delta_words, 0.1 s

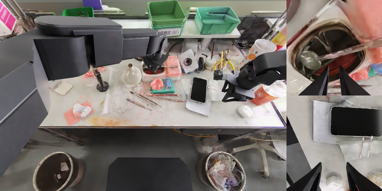R 320 442 258, -15 99 5, 27 0 96, 45. L 42 478 425, -1 100 0, 82 1 -57, 19. Base. Camera 538, -1 86 51, 100 2 0

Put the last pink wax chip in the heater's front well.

R right 0 tipaway 0 open 1 L right 8 up 15 near 2 cw 1 open 1 B500500500
